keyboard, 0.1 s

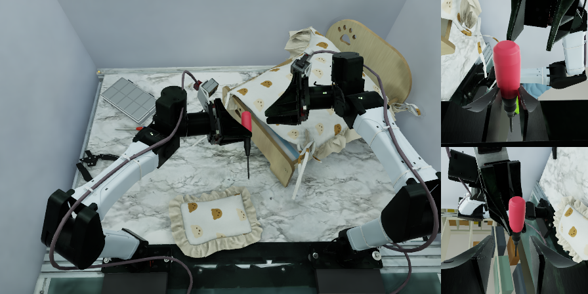R 116 613 448, -98 17 7, 18 95 24, 47. L 50 642 409, 97 15 19, 19 -96 -23, 20. Camera 957, -1 87 50, 100 2 0

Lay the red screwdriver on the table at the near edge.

R> x1 L> x20
